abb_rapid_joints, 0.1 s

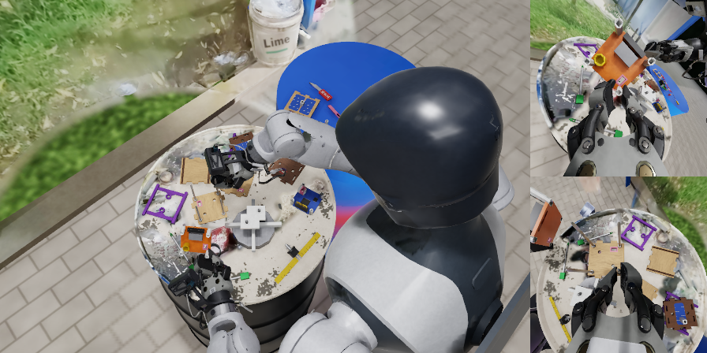R joints -43 -78 53 -94 -47 -17 70, 495 54 153, 36 67 -65, 88 -48 -1, 5. L joints 99 -21 -55 -124 10 4 29, 375 198 122, 87 -47 -13, -33 -77 55, 11. Camera -13 398 1192, 36 -37 -86, -72 -70 0
T_ROB_R: MoveAbsJ [-42.6,-77.7,53.2,-94.0,-47.1,-16.6,70.2], vmax, fine, tool0;
T_ROB_R: g_MoveTo 4.7;
T_ROB_L: MoveAbsJ [99.1,-20.8,-55.2,-123.6,9.8,3.7,28.6], vmax, fine, tool0;
T_ROB_L: g_MoveTo 10.7;

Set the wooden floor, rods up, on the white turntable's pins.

T_ROB_R: MoveAbsJ [-48.8,-73.0,55.7,-112.0,-48.5,-5.3,76.9], vmax, fine, tool0;
T_ROB_R: g_MoveTo 0.0;
T_ROB_L: g_MoveTo 0.0;
